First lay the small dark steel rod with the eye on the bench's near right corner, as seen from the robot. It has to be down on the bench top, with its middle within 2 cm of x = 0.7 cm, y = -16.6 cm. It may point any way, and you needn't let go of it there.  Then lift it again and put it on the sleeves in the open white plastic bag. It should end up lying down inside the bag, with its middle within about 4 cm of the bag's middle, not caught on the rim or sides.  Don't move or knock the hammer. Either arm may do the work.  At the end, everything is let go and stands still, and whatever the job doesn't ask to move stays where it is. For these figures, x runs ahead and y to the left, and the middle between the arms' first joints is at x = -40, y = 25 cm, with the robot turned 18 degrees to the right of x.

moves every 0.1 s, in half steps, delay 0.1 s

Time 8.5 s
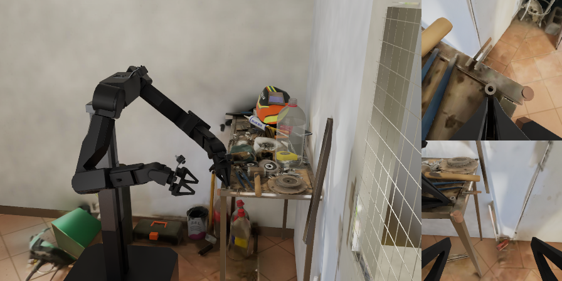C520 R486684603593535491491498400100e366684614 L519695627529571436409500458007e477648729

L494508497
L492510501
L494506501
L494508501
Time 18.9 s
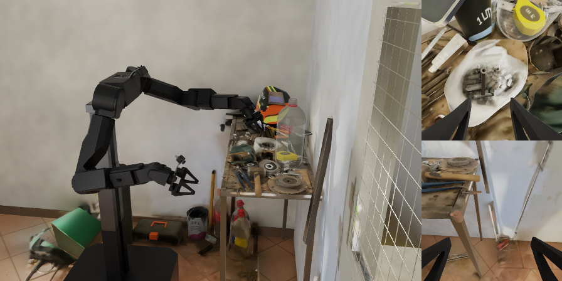C520 R486684603593535491491498400099e366684614 L566671739550579465442501418048e475633797

hold
hold
hold
hold
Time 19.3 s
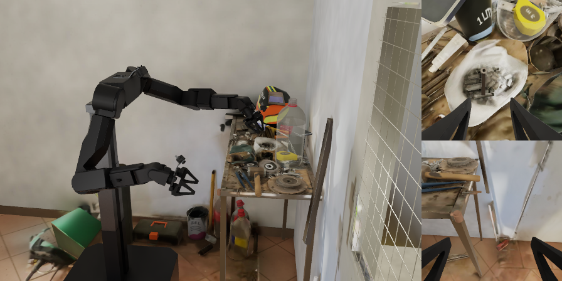C520 R486684603593535491491498400099e366684614 L566671739550579465442500418048e475633797

hold
hold
hold
hold
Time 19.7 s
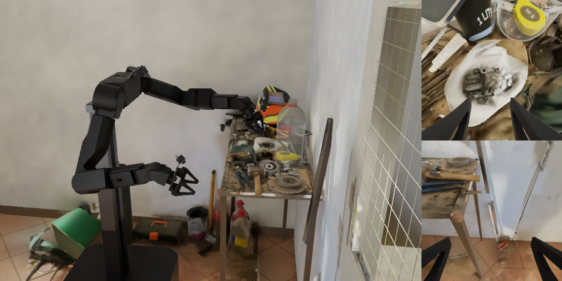C520 R486684603593535491491498400099e366684614 L566671739550579465442500418048e475633797

hold
hold
hold
hold
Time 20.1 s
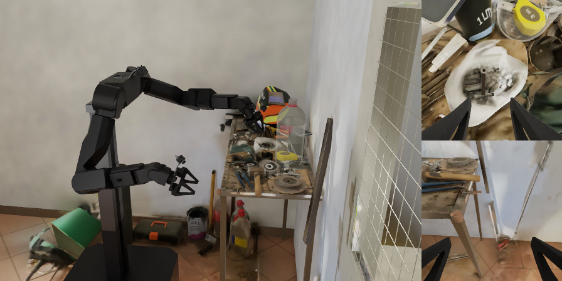C520 R486684603593535491491498400099e366684614 L566671739550579465442500418048e475633797

done
